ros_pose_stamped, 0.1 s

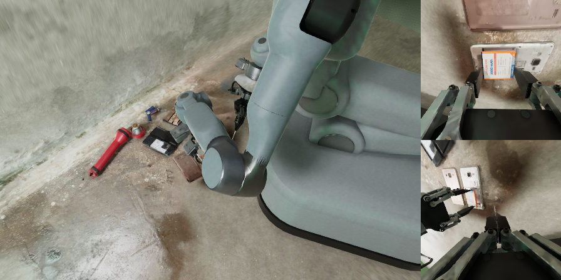R 170 -24 104, 15 41 -90, -57 -71 -42, 2. L 235 71 27, -16 -18 -97, 76 -64 0, 52. Camera 3 780 1019, 20 -61 -77, -95 -32 0
right_pose: {position: {x: 0.1697, y: -0.0236, z: 0.1040}, orientation: {x: -0.923, y: 0.311, z: -0.006, w: 0.225}}
right_gripper: {position: 0.0018}
left_pose: {position: {x: 0.2351, y: 0.0709, z: 0.0272}, orientation: {x: 0.900, y: 0.419, z: -0.111, w: 0.051}}
left_gripper: {position: 0.0523}

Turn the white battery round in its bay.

right_pose: {position: {x: 0.1805, y: -0.0466, z: 0.1220}, orientation: {x: -0.925, y: 0.283, z: -0.052, w: 0.247}}
right_gripper: {position: 0.0000}
left_pose: {position: {x: 0.2375, y: 0.0714, z: 0.0374}, orientation: {x: 0.900, y: 0.419, z: -0.110, w: 0.051}}
left_gripper: {position: 0.0117}
